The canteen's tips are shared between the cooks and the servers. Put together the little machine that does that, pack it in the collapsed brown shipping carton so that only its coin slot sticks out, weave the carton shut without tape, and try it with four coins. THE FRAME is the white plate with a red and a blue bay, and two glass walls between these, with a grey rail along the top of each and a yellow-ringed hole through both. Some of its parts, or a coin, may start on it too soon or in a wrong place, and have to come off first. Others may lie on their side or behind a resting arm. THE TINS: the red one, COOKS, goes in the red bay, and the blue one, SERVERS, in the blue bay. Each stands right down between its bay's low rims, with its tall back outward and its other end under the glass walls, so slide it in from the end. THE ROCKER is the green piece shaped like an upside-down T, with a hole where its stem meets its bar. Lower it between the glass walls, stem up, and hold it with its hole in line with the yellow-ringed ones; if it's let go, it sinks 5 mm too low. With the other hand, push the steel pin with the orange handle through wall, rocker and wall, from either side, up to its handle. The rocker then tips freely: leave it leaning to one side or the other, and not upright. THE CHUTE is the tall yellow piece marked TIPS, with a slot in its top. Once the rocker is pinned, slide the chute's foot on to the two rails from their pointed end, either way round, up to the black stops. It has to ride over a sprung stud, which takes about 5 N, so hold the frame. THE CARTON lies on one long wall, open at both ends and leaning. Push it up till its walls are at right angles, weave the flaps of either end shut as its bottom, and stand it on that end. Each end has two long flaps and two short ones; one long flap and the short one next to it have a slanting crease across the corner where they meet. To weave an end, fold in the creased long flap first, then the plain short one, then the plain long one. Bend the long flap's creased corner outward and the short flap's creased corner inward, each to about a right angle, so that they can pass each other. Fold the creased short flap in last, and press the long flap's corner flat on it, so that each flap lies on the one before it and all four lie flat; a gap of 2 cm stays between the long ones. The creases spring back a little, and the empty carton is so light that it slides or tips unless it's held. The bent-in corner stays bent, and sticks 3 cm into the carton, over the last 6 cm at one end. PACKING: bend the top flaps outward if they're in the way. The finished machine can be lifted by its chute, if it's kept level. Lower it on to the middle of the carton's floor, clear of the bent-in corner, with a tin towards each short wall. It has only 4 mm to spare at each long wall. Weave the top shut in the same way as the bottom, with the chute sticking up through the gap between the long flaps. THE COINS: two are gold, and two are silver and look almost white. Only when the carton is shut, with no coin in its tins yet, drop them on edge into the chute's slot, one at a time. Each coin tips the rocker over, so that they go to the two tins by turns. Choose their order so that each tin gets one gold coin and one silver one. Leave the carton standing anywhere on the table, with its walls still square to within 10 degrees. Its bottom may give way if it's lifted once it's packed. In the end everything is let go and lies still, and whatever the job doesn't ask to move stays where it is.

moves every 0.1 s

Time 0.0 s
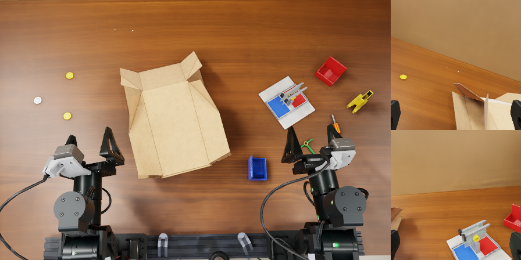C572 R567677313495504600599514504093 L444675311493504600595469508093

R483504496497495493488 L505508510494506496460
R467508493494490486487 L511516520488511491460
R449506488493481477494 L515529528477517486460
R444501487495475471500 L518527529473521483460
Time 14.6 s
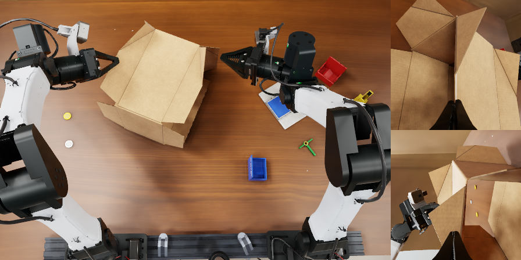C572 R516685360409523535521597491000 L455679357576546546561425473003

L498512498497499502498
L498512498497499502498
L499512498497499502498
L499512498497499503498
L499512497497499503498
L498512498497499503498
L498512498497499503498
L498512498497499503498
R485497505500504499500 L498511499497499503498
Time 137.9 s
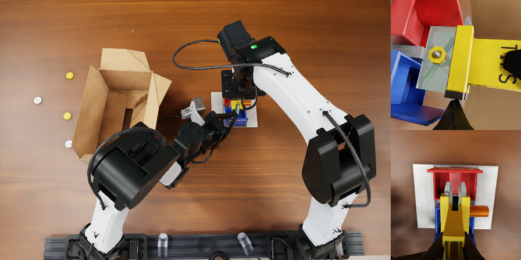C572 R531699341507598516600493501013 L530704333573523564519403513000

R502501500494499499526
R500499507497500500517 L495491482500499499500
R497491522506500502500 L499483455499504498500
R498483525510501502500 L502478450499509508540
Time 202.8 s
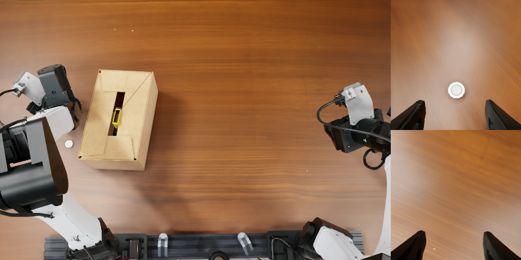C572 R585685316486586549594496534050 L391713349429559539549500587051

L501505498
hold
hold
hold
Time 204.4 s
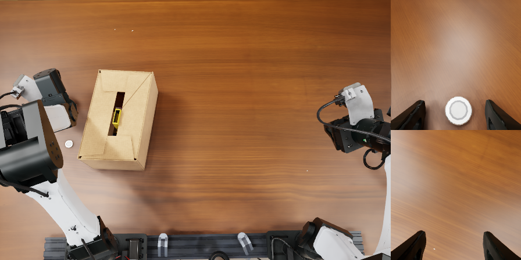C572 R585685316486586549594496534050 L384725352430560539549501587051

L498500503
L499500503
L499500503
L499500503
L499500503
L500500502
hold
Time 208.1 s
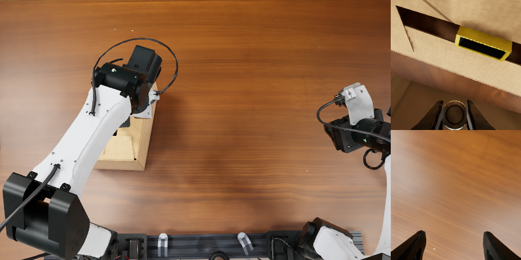C572 R585685316486586549594496534050 L445682323445581522496523403021

L531502494489521511490
L516514499496512507490
L502513500500505505490
L496512497500503505490
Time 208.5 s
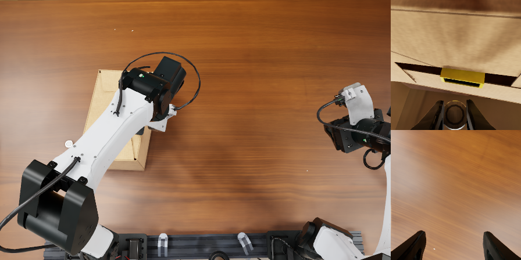C572 R585685316486586549594496534050 L451687322444580523482515403021

L497508499501501503490
L497506501501500501490
L497503501
L497502499
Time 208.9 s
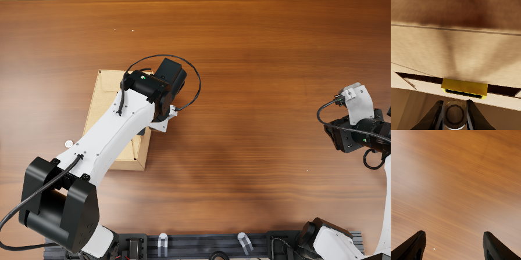C572 R585685316486586549594496534050 L452689323445580523481515403021

L497501497
L497501497
L497500497
L497500498
L497499499
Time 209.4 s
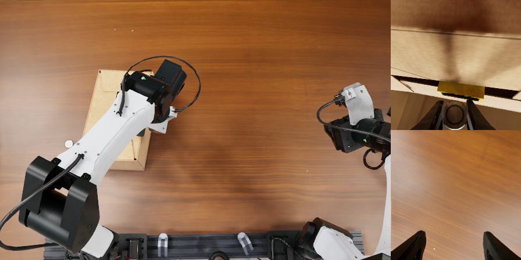C572 R585685316486586549594496534050 L451689322444580523481515403021

L498498500
L498497500
L498496500
L498496500
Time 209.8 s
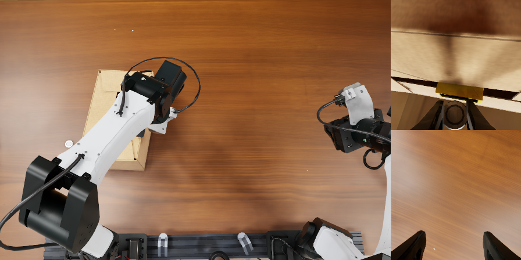C572 R585685316486586549594496534050 L451690322444580523481514403021

L499496500
L499496500
L500497500
L500498500
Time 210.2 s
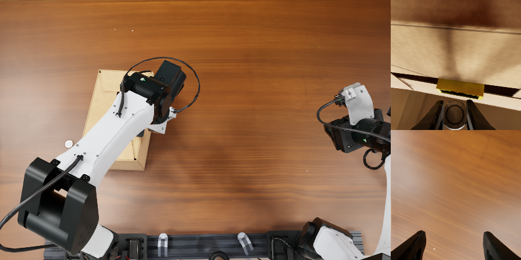C572 R585685316486586549594496534050 L451689322444579524481515403021

hold
hold
hold
L500500500500500500526
L500500500501500500526
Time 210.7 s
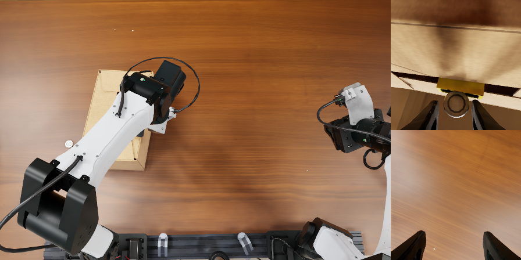C572 R585685316486586549594496534050 L451689322444579524481516403037

L500500500500500500515
hold
hold
hold
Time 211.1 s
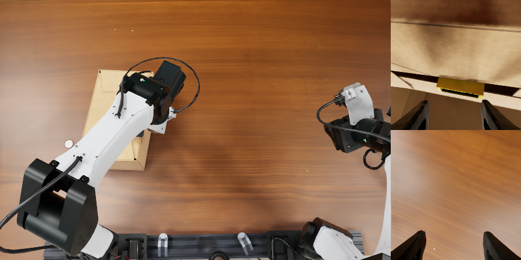C572 R585685316486586549594496534050 L451689322444579524481516403045

hold
hold
hold
hold
L498482499502496496507
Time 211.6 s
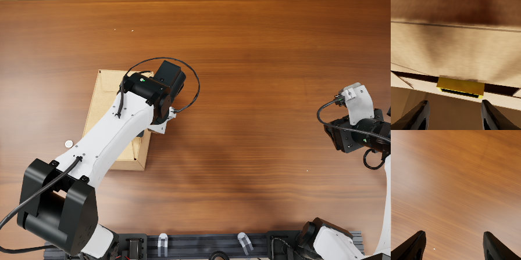C572 R585685316486586549594496534050 L451689322444579524481516403045

L496464497504493492507
L481472493511486480500
L468490488517480470500
L460504479518475466500
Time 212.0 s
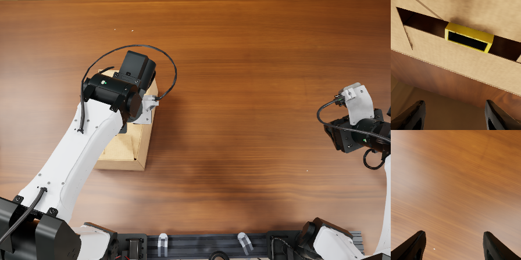C572 R585685316486586549594496534050 L441681319455585527502532405051

L464511475515476464500
L472511479516476463500
L476509482517477461500
L481513485518477460500
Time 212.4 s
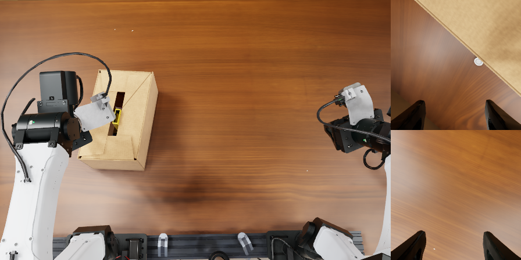C572 R585685316486586549594496534050 L426682312474590535544544421051

L484517488520478459500
L489525491521478459500
L493529494522478458500
L498537496521478456500
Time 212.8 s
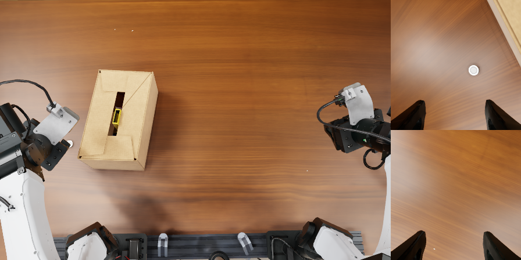C572 R585685316486586549594496534050 L416691309491586551579538451051

L501542498521478455500
L501547498521479457500
L500550496520480459500
L505546499515487469500
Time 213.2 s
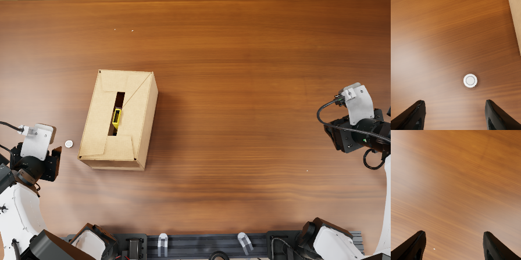C572 R585685316486586549594496534050 L410706308502573568597516481051

L511540504510494478500
L514523505506499485500
L512511502503500489500
L509502501503501492500
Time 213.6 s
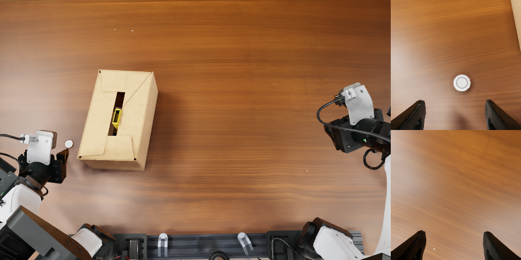C572 R585685316486586549594496534050 L412714309507570572599506485051

L507501501503501494500
L506501501502501495500
L506502501502501495500
L505501501501500496500
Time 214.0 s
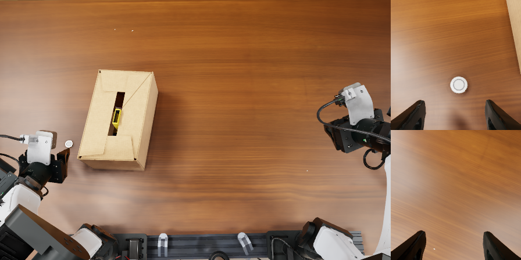C572 R585685316486586549594496534050 L413714309509569572599504484051

L504501500501500497500
L502500500
hold
hold
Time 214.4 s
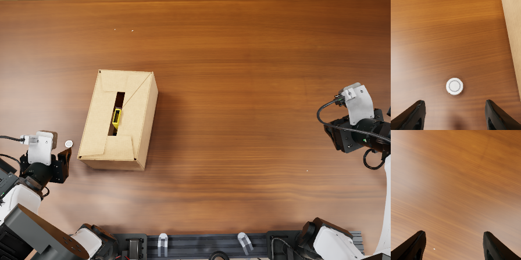C572 R585685316486586549594496534050 L414713309511567573599501484051

hold
hold
L500508507498499501500
L501516514497499501500
L504521518496499500500
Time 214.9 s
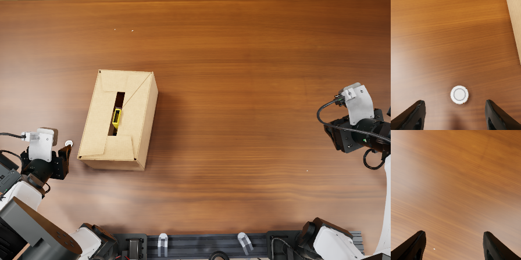C572 R585685316486586549594496534050 L413716313510567574599503484051

L505521518496500500500
L503522512497499500500
L502523506497499500500
L502522501497499499500
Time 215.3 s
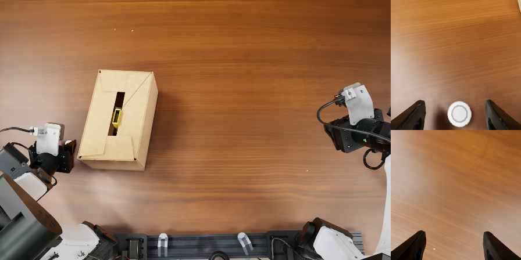C572 R585685316486586549594496534050 L414722317510567573599503484051

L503520500498499498500
L502512501
L503507500
L503506498
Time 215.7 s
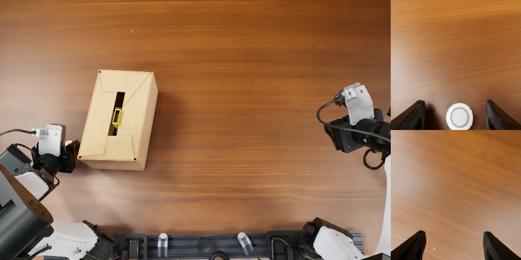C572 R585685316486586549594496534050 L413725318511566574599502485051

L503506498
L503506498
L503505498
L503505498
L503505497
L502505497
L502505497
L502505497
L503505498
L503504498
L503505497498500500460
L502505497498500500460
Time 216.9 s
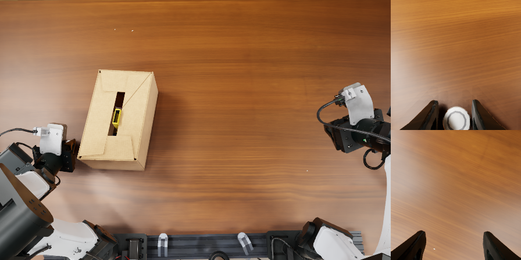C572 R585685316486586549594496534050 L414725319511566574599502484025

L501505496498500500480
L501505496498500500490
L500504496498500500490
L500504496498499500490
L501482500499499496490
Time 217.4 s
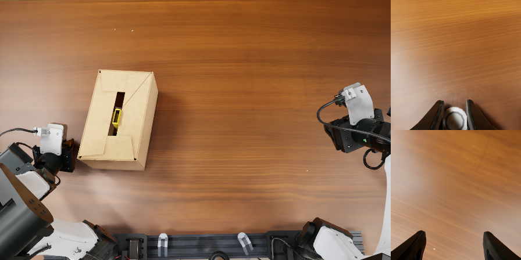C572 R585685316486586549594496534050 L414725318512567574599501483021

L502460503500499493490
L506441506497494482490
L501424517497489476490
L497419525495483472490
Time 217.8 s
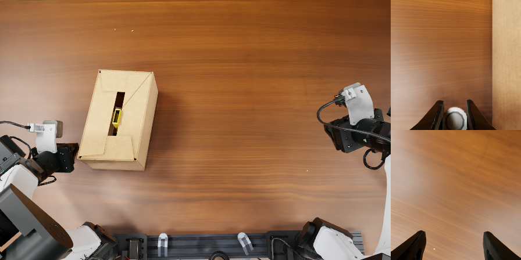C572 R585685316486586549594496534050 L421717313525575561597476491021

L500424526492481468490
L505432524488479467490
L508436524485477467490
L514442523481476468490
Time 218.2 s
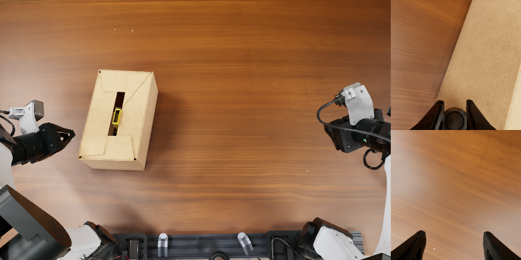C572 R585685316486586549594496534050 L426696316544577546578442524021

L517446523479476469490
L522451524476475471490
L526455525473474473490
L532458526470474475490
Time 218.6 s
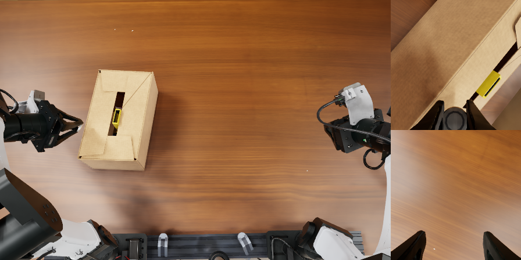C572 R585685316486586549594496534050 L435685320559576527550439561021

L536460526468473477490
L541469526469474480490
L545476526470476483490
L533492521479481488490
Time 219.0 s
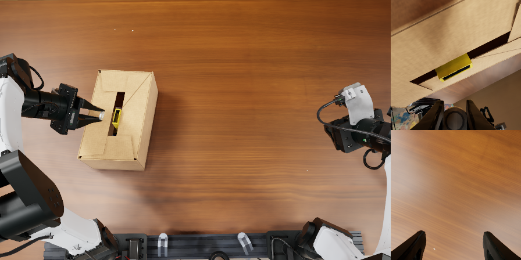C572 R585685316486586549594496534050 L449682325568572511528461588021

L518504517488486491490
L505506513496489494490
L502504508499493495490
L500501507502495497490
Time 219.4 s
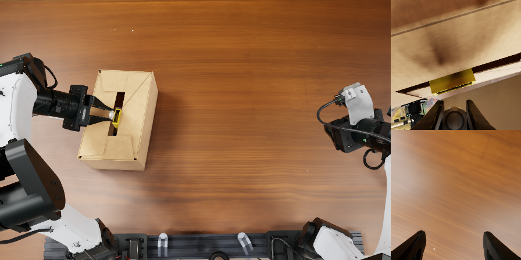C572 R585685316486586549594496534050 L452687327570571508520470593021

L498502507504497499490
L498499507504497499490
L498495507504497499490
L498493508504497499490
